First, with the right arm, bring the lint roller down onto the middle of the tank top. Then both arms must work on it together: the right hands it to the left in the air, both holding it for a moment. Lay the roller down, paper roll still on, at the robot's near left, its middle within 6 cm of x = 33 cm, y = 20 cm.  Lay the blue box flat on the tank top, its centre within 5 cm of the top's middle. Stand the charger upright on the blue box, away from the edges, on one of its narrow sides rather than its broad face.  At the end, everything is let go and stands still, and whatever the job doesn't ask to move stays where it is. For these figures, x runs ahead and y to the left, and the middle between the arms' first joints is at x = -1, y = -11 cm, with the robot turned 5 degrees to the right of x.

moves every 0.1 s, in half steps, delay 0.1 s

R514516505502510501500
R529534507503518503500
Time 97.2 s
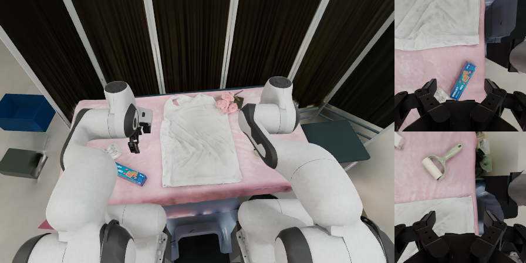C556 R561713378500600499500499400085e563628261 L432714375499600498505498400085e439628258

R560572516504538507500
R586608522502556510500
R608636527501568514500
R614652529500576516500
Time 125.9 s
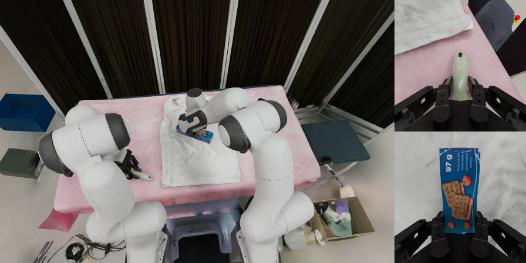C556 R491780432500600500460500408043e539645351 L418781368553584488478500403028e425628326

R503498495
R505498497
R505498497
R503498497
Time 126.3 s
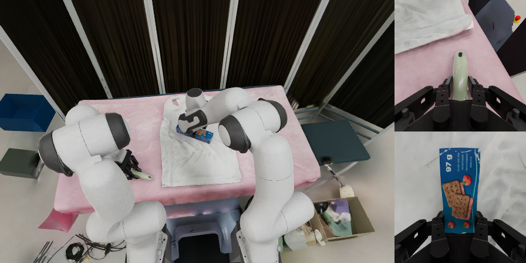C556 R491780431500600500460500408043e539645351 L418781368553584488478500402028e425628326

R503498497
R503498497
R504498499
R504498499500500500532 L500498500500500500527
R504496499502500500532 L498498500500500500527
R504476499502500500534 L494482501500500500531
R502456500502500500527 L490464500500500500523
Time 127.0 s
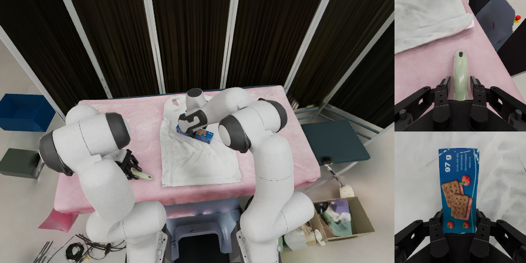C556 R492780431500600499460499408055e539645351 L418781368553584488478500402040e425628326

R506408500502500500522 L483426498500500500525
R508366500502500501513 L476388494498500500516
R549356504506504507507 L472356486498500499519
R588364507508506515500 L470338481500498498511
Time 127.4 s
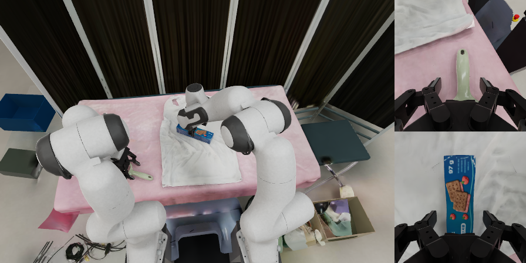C556 R492770432500600499460499408082e541641347 L415776370552584487477500403070e425627322

R637416505511508520500 L477356475500498498515
R670466503512510524500 L486380468500498498506
R682500502516512525500 L498422468
R680518504518512524500 L504454468
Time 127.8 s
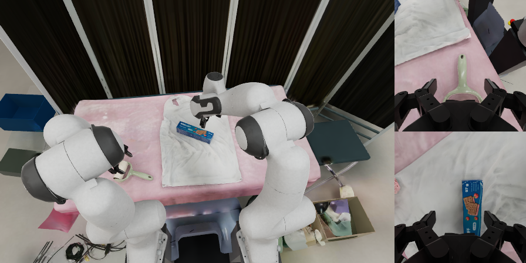C556 R510756435490599502456498410085e551633339 L410758371553584489477502403085e427622308

R674518504520512524500 L509474469
R669514507520512524500 L511484468494500500500
R668510512522512523500 L511486468494500500500
R669508516524512523500 L510486475
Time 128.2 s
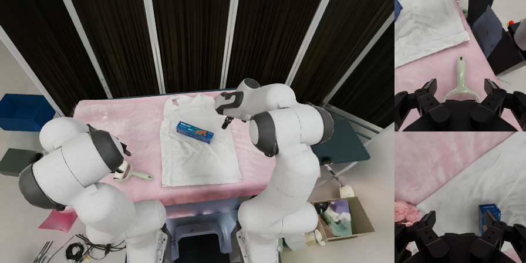C556 R538761436476597509450496413085e560631337 L409755370553584488477501403085e427621304

R669508517524512521500 L508488482
R672510519523512519500 L508490490
R672516521521512519500 L505494497
R668520522519510520500 L504498501
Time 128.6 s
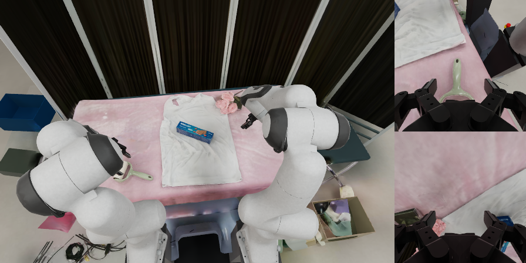C556 R564762437465591521445498417085e570631337 L410753367553584488478500402085e428621301

R668524530520510522500 L501502504
R670526536520510522500 L499504504
R675528539520512522500 L497506503
R679530538518512522500 L495506503
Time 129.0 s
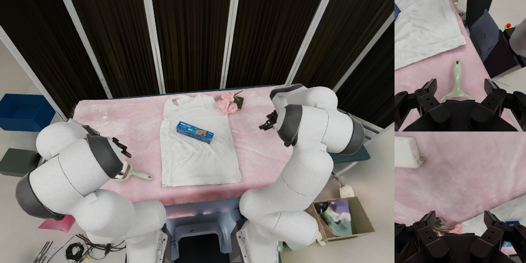C556 R589763438456584532440499420085e581634339 L411753367553584488478500403085e428621299

R675530539518512522500 L495506503
R670532538517510520500 L495506503
R639530535516508516500 L497506503
R611528532513506511500 L497506503
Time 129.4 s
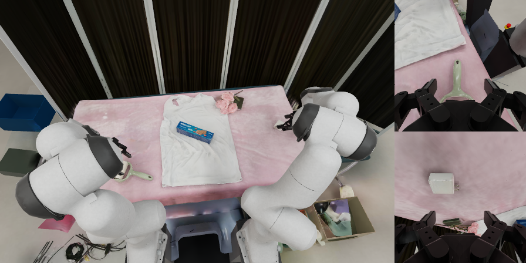C556 R614765441449575542436499423085e594641341 L411753367553584488478500403085e428621299

R566524527508504506500 L497504503
R534518522 L495504505
R515514519 L495502505
R508510515 L495500505
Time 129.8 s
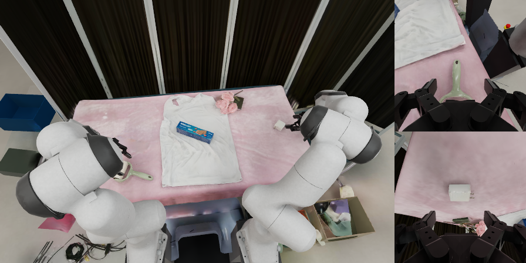C556 R624767443446570547434500425085e601647343 L411753366553584487478499403085e428621300

R509510510 L497500505
R508510506
R509510504
R508508500
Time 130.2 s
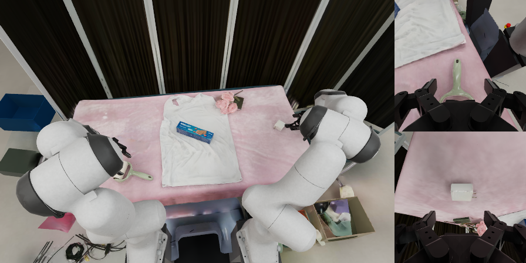C556 R624768445446570547435500424085e602648344 L410753367553584487478499402085e428621301

R506504500
hold
hold
hold
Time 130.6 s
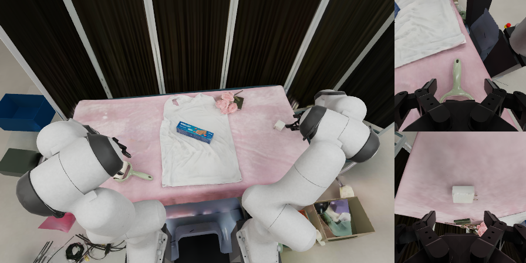C556 R625769445447570547434500425085e602649345 L410753367553584488478499402085e428621301

hold
R495522497498500500495
R492544494498500500495
R483568498498498499492
R476584504
R476574510
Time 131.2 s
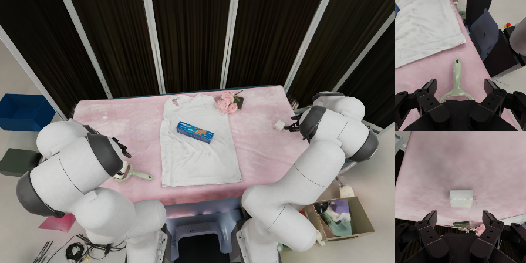C556 R624774444446571546434498425078e603650346 L410753367553584488477500403085e428621301

R479556516
R484536520
R489524521
R494512518
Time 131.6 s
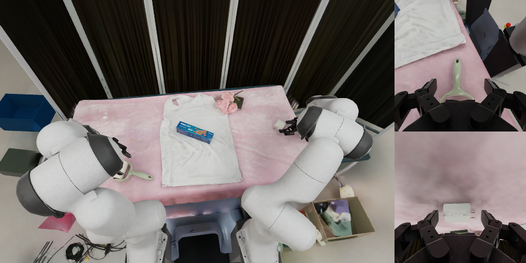C556 R620783445446572544435498424075e603655350 L410753367553584487477500403085e428621301

R497506513
R500504508
R501502506
R501502506504500499460
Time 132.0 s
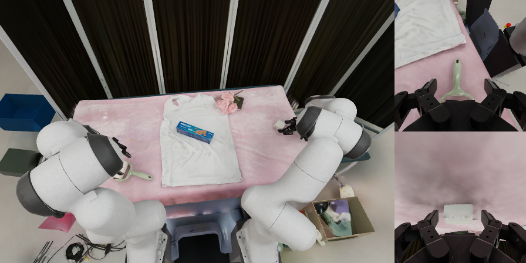C556 R620784446446572544435498424075e603656351 L410753367553584488478500403085e428621301

R499502504504500499460
R500500502504500501460
R500500500502500501460
R502500500502500501460
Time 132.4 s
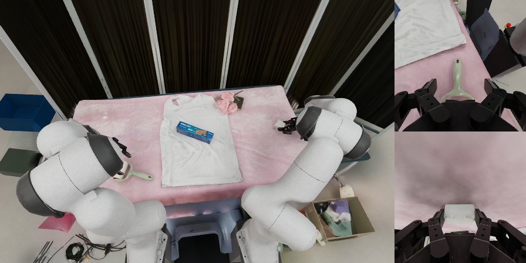C556 R619784447447571546435500424051e604656351 L411753367553584488478500403085e428621301

R501500498500500500460
R500500500500500500460
R500500500500500500460
hold
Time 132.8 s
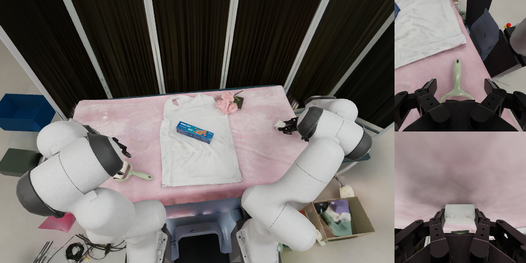C556 R620784447446571546435500424049e604656351 L411753367553584488478500403085e428621301

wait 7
R500480500
R500458500
R484414496497492495490
R469372491492486492490
R425362480483470480490
R386366463472456470490
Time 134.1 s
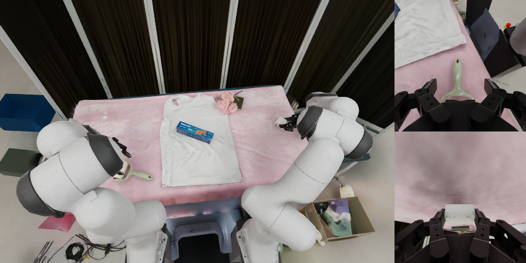C556 R619776449447572545438503422049e601652349 L411753367553584488478500403085e428621301

R355402450468446461490
R345432442466442455490
R348458437471442450490
R362474434474444447490
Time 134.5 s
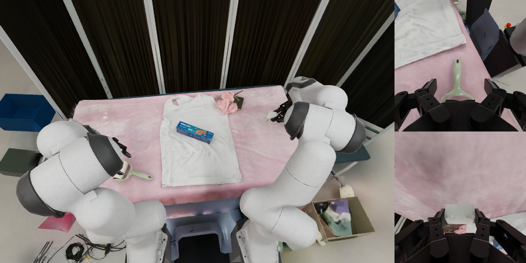C556 R599762448452585522463503407049e587642346 L411753367553584488478500403085e428621301

R373478437482446445490
R380476439487446441490
R383474443494446442490
R384470447500446440490
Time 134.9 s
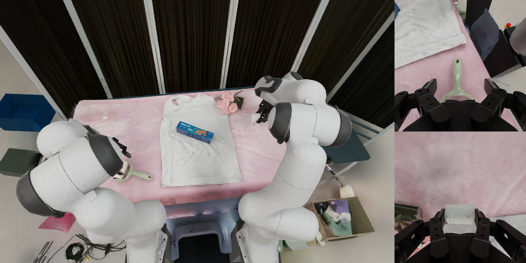C556 R576760444472596503495501400049e574636344 L411753367553584488478500403085e428621301

R384470449506446441490
R386468450510446442490
R387468452515446443490
R389468453519446446490
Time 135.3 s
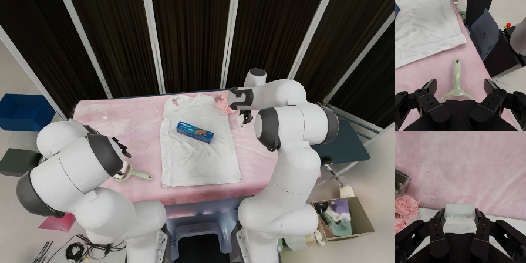C556 R555758440500600501527501404049e563632340 L411753367553584488478500403085e428621301

R390468457524446449490
R391468459529444450490
R389468462533444452490
R388468464536444456490
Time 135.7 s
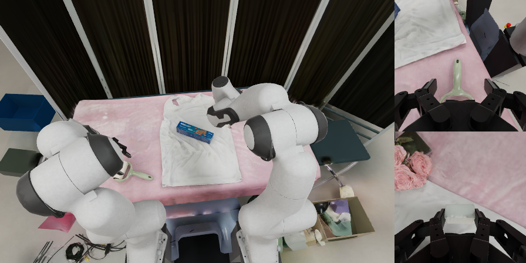C556 R534755436523596515557500418049e554630335 L411753367553584488478500403085e428621301

R382472466540446461490
R378474467543446465490
R369488469544448470490
R363500470543450475490
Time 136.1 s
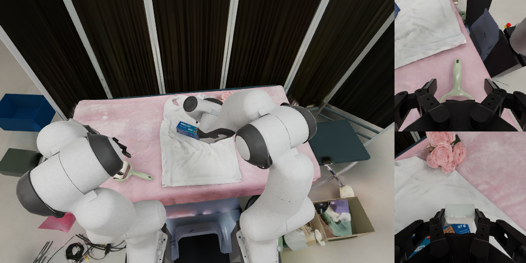C556 R512753432532585541580499440049e547629331 L411753367553584488478500403085e428621301

R383516476536462481490
R407526484530476486490
R442524498520488491490
R464516511517494494490
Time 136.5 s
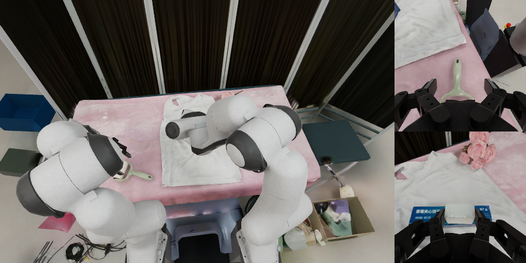C556 R492756426527576560591500459049e541631331 L411753367553584488478500403085e428621301

R486504520513500495490
R499494521514502497490
R507488519512504497490
R508486515512504497490
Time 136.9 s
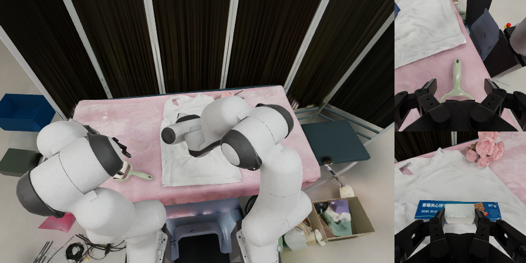C556 R488759426526574562592499462049e538633334 L411753367553584488478500403085e428621301

R510486514512504497490
R509486512512504497490
R506488509508502498490
R503492505
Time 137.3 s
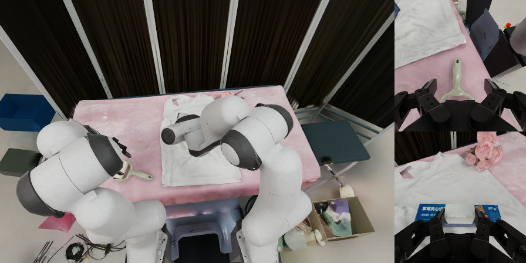C556 R489758427527572564592500461049e537633334 L411753367553584488478500403085e428621301

R502494501
R502496501
hold
hold
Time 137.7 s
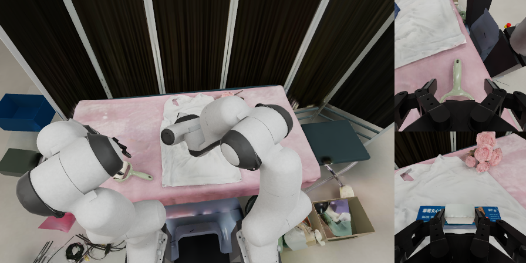C556 R489758428528571565592500460049e537633334 L411753367553584488478500403085e428621301

R506508515
R509518529500502500490
R508526531
R502538526
R498540517
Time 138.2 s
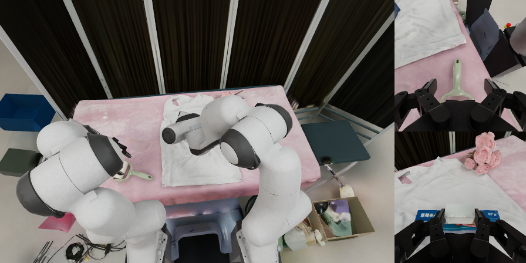C556 R491758430529570565592500460049e537634335 L411753367553584488478500403085e428621301

R494540510
R494536508
R493532506
R495524505
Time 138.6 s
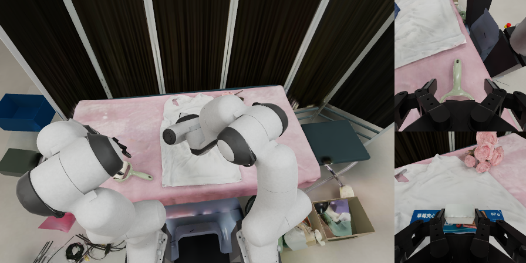C556 R491763432529570565591499459049e535636338 L411753367553584488478500403085e428621301

R495518503
R495514503
R495510503
R494510501
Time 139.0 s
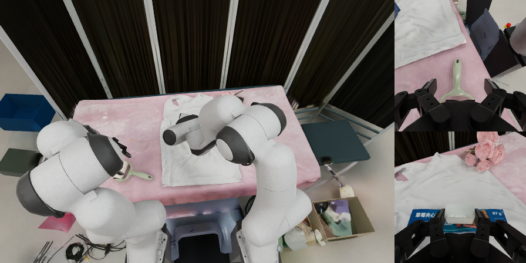C556 R491764432530570565591499459049e535637339 L411753367553584488478500403085e428621301

R496508501
R496508499
R498506499
R498504499
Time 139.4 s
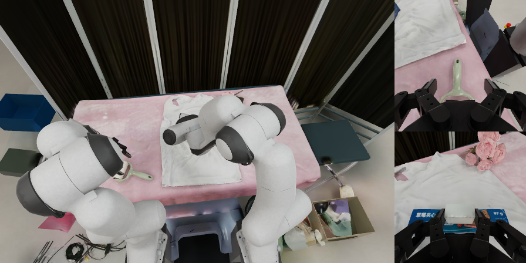C556 R491765432529570565591500459049e535638339 L411753367553584488478500403085e428621301

R498504499
R498504499
R498504499
R500504498
R500504498
R500504498
R500504498
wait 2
R500502498500500500531
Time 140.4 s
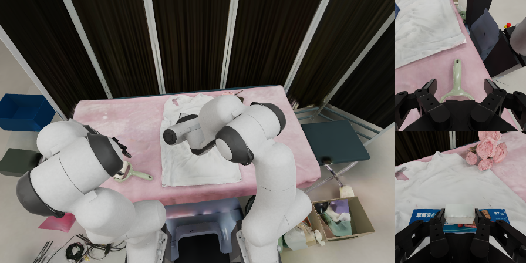C556 R491765432529571565591500460049e535638340 L411753367553584488478500403085e428621301

R499502496500500500531
R496488493500500500532
R498470492502502500525
R494420483502502500518
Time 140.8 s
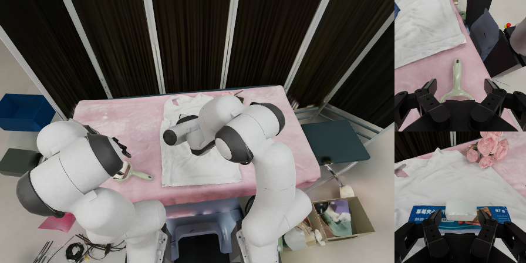C556 R490767431528571564592500460070e534638339 L411753367553584488478500403085e428621301

R493378473502502500509
R496360468
R505356462503502495500
R520392464502502491500
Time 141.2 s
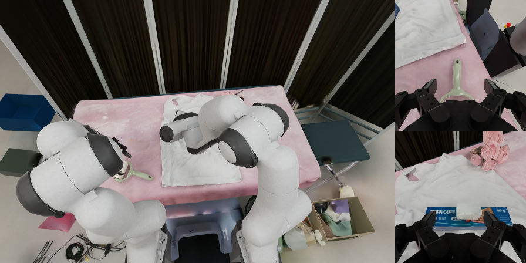C556 R485756430525572565592503461084e536635335 L411753367553584488478500403085e428621301

R532430469501504489500
R535462475500504490500
R534478479498506490500
R531480482498506490500
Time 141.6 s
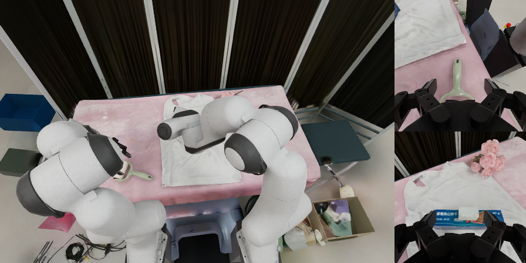C556 R484748428524571566592504462084e539630329 L411753367553584488478500403085e428621301

R529476484498506492500
R522474488500504494500
R514478490
R508486492
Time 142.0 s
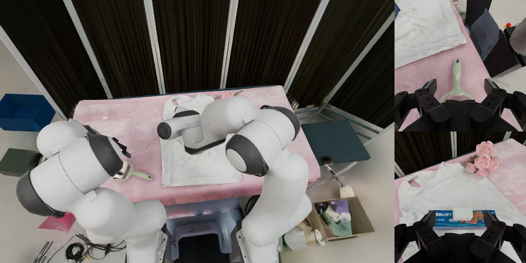C556 R487746427528571565591501459084e540630328 L411753367553584488478500403085e428621301

R503496495
hold
R498506500
R497504503
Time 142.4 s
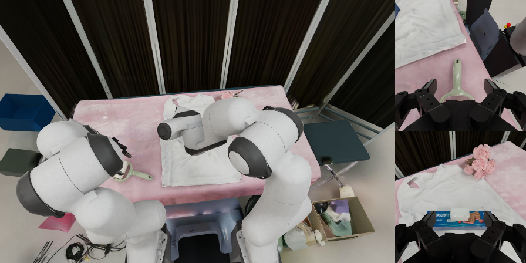C556 R488745426529570565591500459084e541628326 L411753367553584488478500403085e428621301

R497504503
R497504503
R497504503
R497504503
R497504503
R497504503
R497504503
R497504503
R497502505
R497500505
R497500505
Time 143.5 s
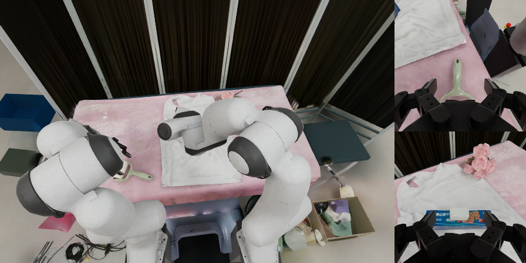C556 R488745426529571565591500459084e541629326 L411753367553584488478500403085e428621301

R497498503
hold
hold
hold
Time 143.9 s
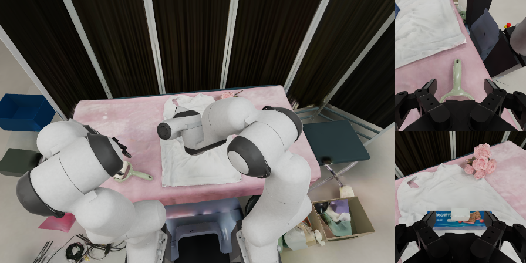C556 R488745426529571565591500459084e541629327 L411753367553584488478500403085e428621301

hold
hold
hold
hold
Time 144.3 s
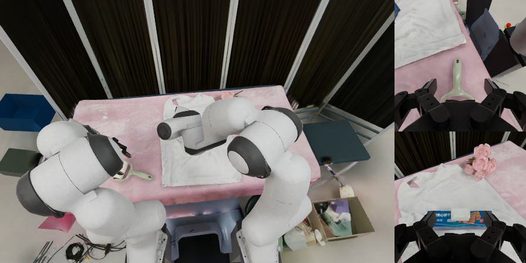C556 R488745426529571565591500459084e541629327 L411753367553584488478500403085e428621301

done
